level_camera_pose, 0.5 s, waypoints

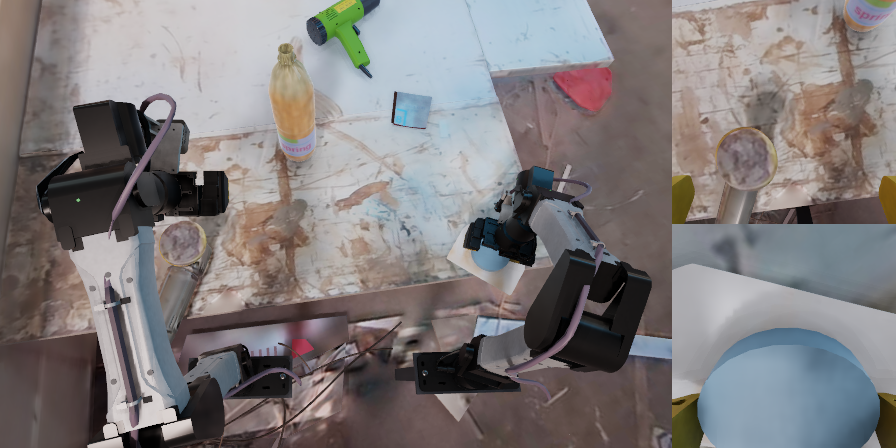R 358 845 263, 0 100 0, 96 0 -30, 81. L -230 567 273, -2 88 47, 100 1 1, 94. Camera 868, 1 93 36, 100 -1 0
R589711316500600500596500470081 L443642318498588547600501501094

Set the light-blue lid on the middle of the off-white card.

R590712315500600498596500471070
